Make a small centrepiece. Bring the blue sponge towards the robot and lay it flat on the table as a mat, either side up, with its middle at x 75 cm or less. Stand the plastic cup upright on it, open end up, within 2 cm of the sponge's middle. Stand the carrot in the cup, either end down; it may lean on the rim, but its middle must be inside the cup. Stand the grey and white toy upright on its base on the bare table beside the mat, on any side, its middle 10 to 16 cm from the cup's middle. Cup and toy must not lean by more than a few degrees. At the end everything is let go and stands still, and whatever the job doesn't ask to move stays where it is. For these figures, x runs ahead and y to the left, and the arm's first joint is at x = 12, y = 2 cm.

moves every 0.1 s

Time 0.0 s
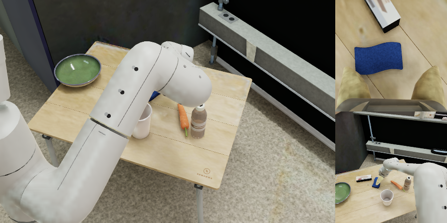C549 R493763524478591535416500447150e503648418

Re492490508
Re484480516
R499498502e479476521
R496497503e476477523
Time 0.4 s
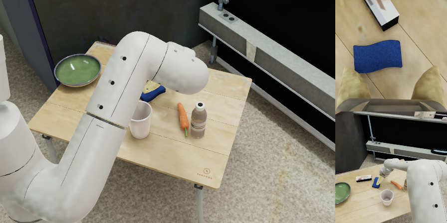C549 R494763523477591535415499447150e498641423

R496498503e475479523
R496498503e474482524
R496498503e473484524
R495499503e472486525
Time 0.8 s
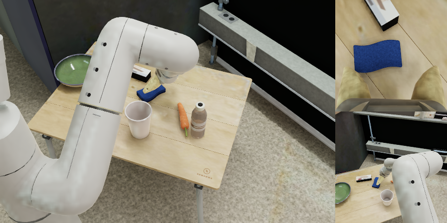C549 R494763523477591535415499447150e488634432

R495499503e471488525
R495499503e470491525
R496500503e470493525
R495500503
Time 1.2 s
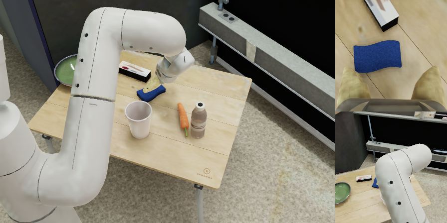C549 R494763524478591535415500447150e478631440

R495501503
R498500501
hold
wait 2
R499500500497510500494
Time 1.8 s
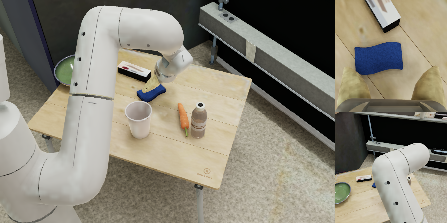C549 R494763524479591535414499450149e475630442

R496501499493519501494
R489499501490526501486
R486499503488531501489
R482499504488532500484
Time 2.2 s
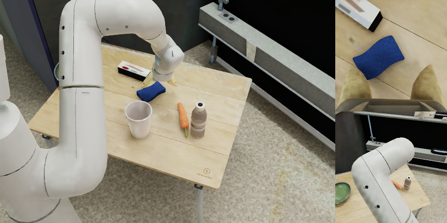C549 R494763522490596527401492493133e459627451

R481500505488532500489
R481502504487531501484
R482503502487531501489
R484505501487531500485
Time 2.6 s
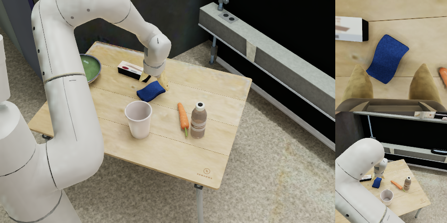C549 R490762522497599514408492538116e437630462

R485505500487531500490
R488505502490523500490
R493504502493516499494
R498503500496508499500
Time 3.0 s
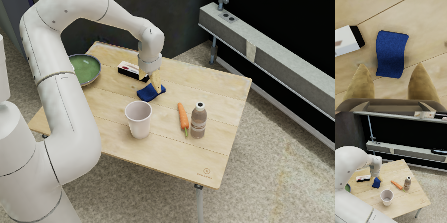C549 R486763521499600500429500571102e420641471

R499502501e500503501
Re504498499
R499500502
hold
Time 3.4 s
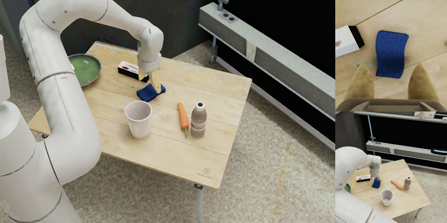C549 R486764522500600499429501571101e420642472

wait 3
R499511500500501501500
R498522500
R500527498
R501526497
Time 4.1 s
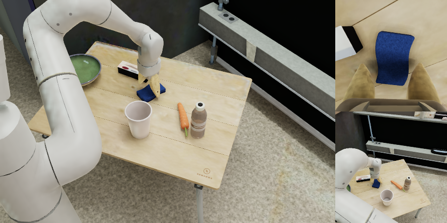C549 R485771522499600500430500571101e421645473

R501515497500501500460
R501506498500501500460
R501501499499500500470
R500501498499500500487
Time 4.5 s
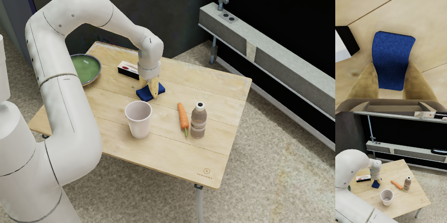C549 R485774522499600499430499572068e422647474

R501501499500500499489e502498499
R501500499500500499491
R500500498500500500492
R500500498500500500492
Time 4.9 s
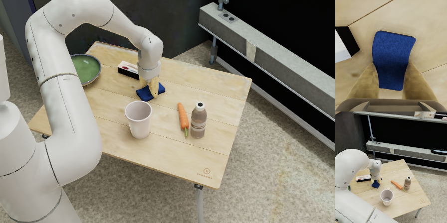C549 R486774522500600500430500572066e423646474

hold
R500489499
R500477499
R501468500
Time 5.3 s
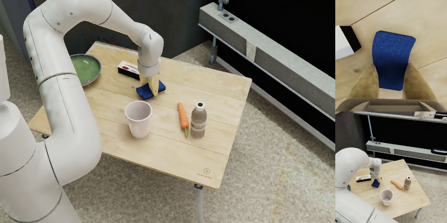C549 R486768521499600499430500572066e422644472

R500467501
R499479501
R499493501
hold
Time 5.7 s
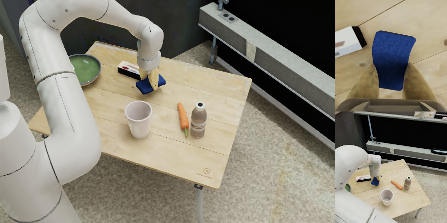C549 R486762522499600500430500572066e420640471

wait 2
R493500493499491500490
R487500488499482500490
R477500486500473501490
R473500483501467501490
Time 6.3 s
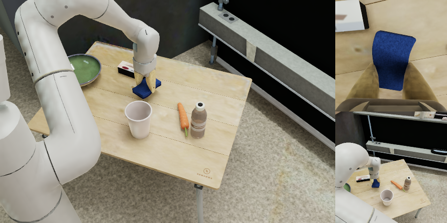C549 R481763516501600498411501546065e422633467

R474502485501466501490e516470480
R478503488500466501490e520476482
R484507491501467502490
R490511492501468501504
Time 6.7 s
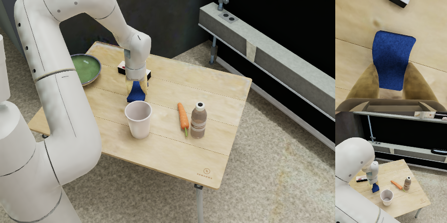C549 R472766512501600499400500497065e428625462

R495513493500477501500
R496514495500486501490
R499517498500493500490
R499520498500498500504
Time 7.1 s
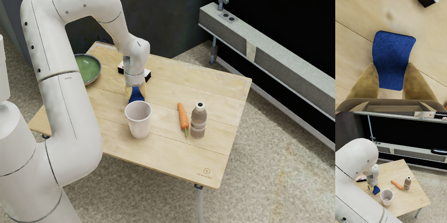C549 R470772510500600499402500478065e432626462

R500513498500500500524
R501505498499500500524
R501501499500500500515
hold
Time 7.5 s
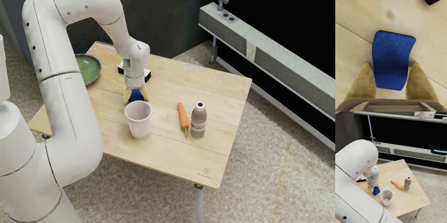C549 R470774510500600499402500478087e433628462

hold
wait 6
R500485500
R501470499
R504452495500495501500
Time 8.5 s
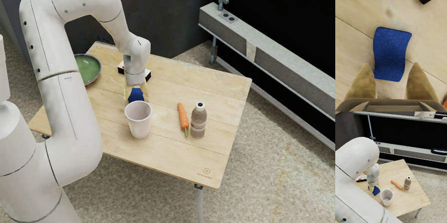C549 R471766508500600498403499476087e433623458

R504444490500489502500
R508442484500486502500
R510443480500485503500
R515455468500486503482e530466451
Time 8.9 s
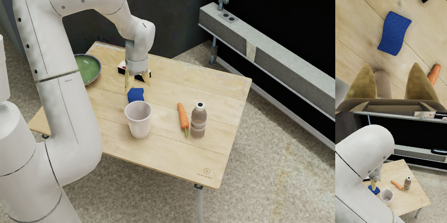C549 R473747501497600495409496459087e437610446

R522466458501487503482e535470448
R524479451501489503474
R525487451500490502482
R519494461500493502483
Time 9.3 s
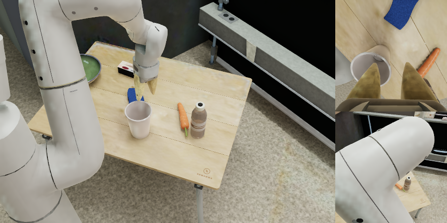C549 R482738482495600494419493442055e449601428

R514497472500495501491
R508499486500498500495
R503499496
hold
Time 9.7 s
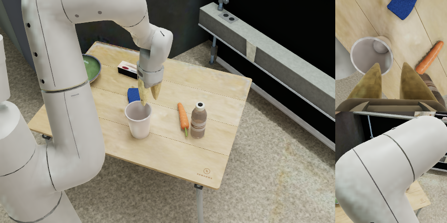C549 R486737475494600494421492439046e452599423

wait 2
R499509499
R499519499
R499525497
R500525496
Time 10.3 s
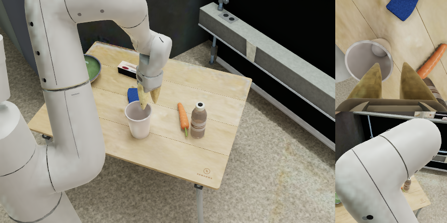C549 R485744475494600495421493439046e453602427

R500522496
R500519496
R500511497499500500460
R501505498499500500460
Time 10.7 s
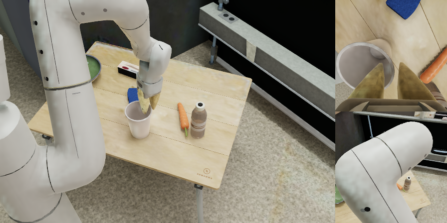C549 R485750474494600494421492439032e453605431

R501502499500499500469
R500501500500499500488
R500500500500500500489
R500500500500500500489
R500500500500500500489
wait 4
R500488505500502500490
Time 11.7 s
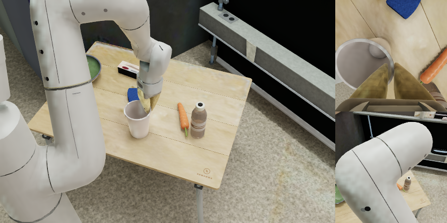C549 R485750474494600494421492440012e453605431

R500476509500503500490
R498473529501512500490
R495477544501522500490
R492488553500520500490
